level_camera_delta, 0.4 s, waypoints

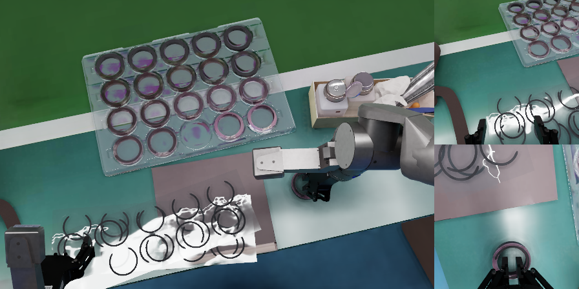R 166 978 278, -18 98 6, 0 -6 100, 11. L -254 917 155, -1 65 76, 100 0 1, 69. Camera 998, 0 94 34, 100 0 0

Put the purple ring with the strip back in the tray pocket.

R501506501500500500517 L500500500500500500501
